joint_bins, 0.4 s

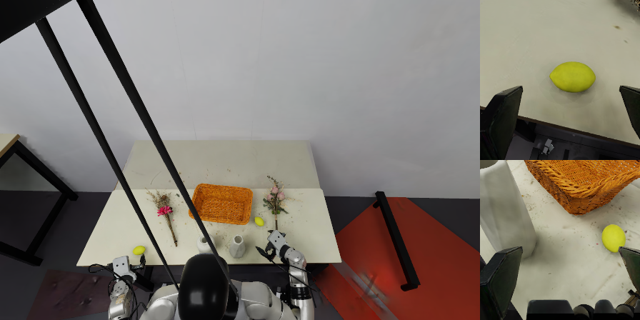R joints 14 -49 -32 -32 33 30 56, 226 -196 112, 60 63 -49, 74 -67 6, 82. L joints 44 35 44 -30 -55 29 -5, 171 348 67, 85 19 -48, 23 -97 2, 77. Camera -95 -66 1014, 64 -3 -76, -2 -100 2

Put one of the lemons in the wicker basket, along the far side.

149 152 139 109 121 111 126 255 86 134 93 172 155 114 125 237
